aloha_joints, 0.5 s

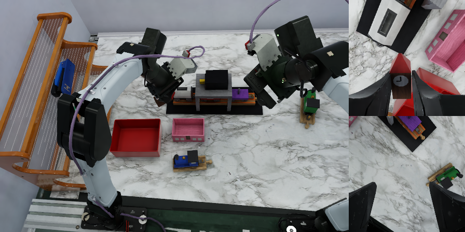R joints 27 85 89 -60 -4 -21, 314 -147 226, 44 32 -84, 72 -68 11, 83. L joints -18 108 92 -57 16 40, 377 163 107, 20 -34 -92, -86 -51 1, 28. Camera -128 5 865, 49 14 -86, 8 -99 -12
[-0.307, 1.883, 1.606, -0.987, 0.271, 0.699, 0.33, 0.463, 1.479, 1.555, -1.052, -0.070, -0.361, 0.98]

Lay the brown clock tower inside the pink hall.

[-0.532, 1.745, 1.309, -0.851, 0.454, 0.983, 0.00, 0.463, 1.479, 1.555, -1.052, -0.070, -0.361, 0.99]
